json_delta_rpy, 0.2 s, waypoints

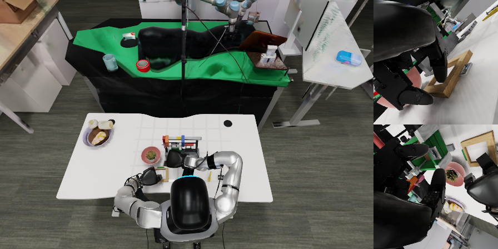R 275 51 171, 29 -1 -96, 8 100 2, 31, tips -9 67 128, 0 108 126, -44 50 62. L 278 179 12, 50 -3 -87, 2 100 -2, 25, tips -15 -70 126, -14 -105 125, -52 -47 58. Camera -146 11 1138, 57 -3 -82, -7 -100 -1

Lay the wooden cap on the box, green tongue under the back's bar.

{"right": {"position": {"x": 0.2, "y": 0.0, "z": -0.8}, "rotation": {"roll": -0.4, "pitch": 0.0, "yaw": -0.2}, "grip": 0.38, "thumb": {"thumb_x": 0.1, "thumb_y": 0.7, "thumb_z": -0.1}, "index": {"index_x": 0.1, "index_y": -0.5, "index_z": -0.1}}, "left": {"position": {"x": 3.3, "y": 1.7, "z": -1.2}, "rotation": {"roll": 0.8, "pitch": 0.1, "yaw": 0.1}, "grip": 0.00, "thumb": {"thumb_x": 0.8, "thumb_y": -6.5, "thumb_z": -1.6}, "index": {"index_x": 1.5, "index_y": 4.8, "index_z": -1.2}}}
